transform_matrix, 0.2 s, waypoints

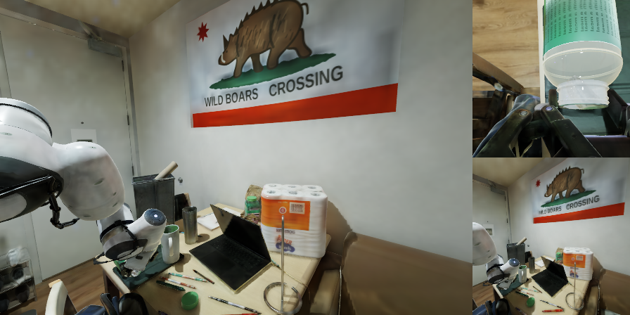R 485 154 55, -2 58 -82, 100 1 -2, 54. Camera 233 -629 599, 74 66 -12, 66 -75 -2
matrix: 0.009 1.000 -0.024 0.485 0.817 0.006 0.577 0.154 0.576 -0.024 -0.817 0.055; gripper: 0.054

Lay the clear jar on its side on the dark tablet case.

matrix: 0.003 1.000 -0.003 0.502 0.770 0.000 0.639 0.166 0.639 -0.004 -0.770 0.059; gripper: 0.014
